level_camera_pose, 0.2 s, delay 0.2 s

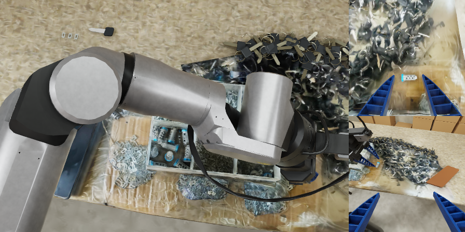R 476 688 -68, -4 59 81, 100 -3 7, 102. L 301 838 151, 55 84 -5, -8 0 -100, 53. Camera 875, 5 96 27, 100 -5 0
R619672233496559581600497507102 L575710288555584495492500400053

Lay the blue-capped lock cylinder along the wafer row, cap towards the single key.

L576714288555584496492500400053
